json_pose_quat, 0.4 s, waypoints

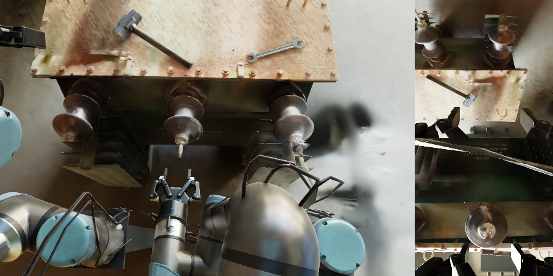R 188 78 25, 90 -1 -44, 2 100 0, 64. L 371 368 381, 48 -1 -88, 0 100 0, 88. Camera 11 -3 883, 32 0 -95, 2 -100 1
{"right": {"position": [0.188, 0.078, 0.025], "rotation": [0.528, 0.007, 0.849, -0.004], "gripper": 0.064}, "left": {"position": [0.371, 0.368, 0.381], "rotation": [0.246, 0.002, 0.969, -0.002], "gripper": 0.088}}

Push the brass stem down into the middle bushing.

{"right": {"position": [0.208, 0.078, 0.016], "gripper": 0.007}}
